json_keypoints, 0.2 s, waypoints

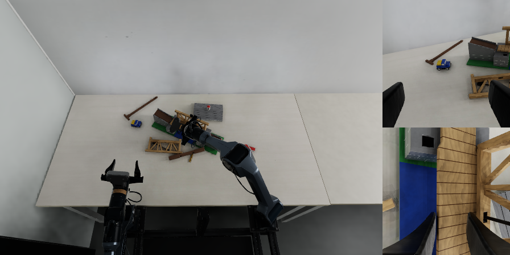R 442 39 67, 55 12 -82, 78 -41 47, 32. L 189 303 205, 98 4 -20, 0 -98 -21, 87. Camera -170 17 1070, 53 0 -85, -1 -100 -1
{"right": {"points": [375.3, 25.3, 166.0, 421.5, 50.0, 55.0, 462.1, 28.4, 79.3]}, "left": {"points": [71.3, 298.0, 229.6, 188.7, 251.0, 194.2, 188.7, 355.3, 216.7]}}

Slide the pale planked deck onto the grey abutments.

{"right": {"points": [354.7, 27.7, 193.7, 399.0, 59.6, 83.8, 439.3, 34.8, 105.1]}, "left": {"points": [87.2, 294.3, 243.1, 194.8, 249.4, 183.1, 209.0, 341.8, 232.9]}}
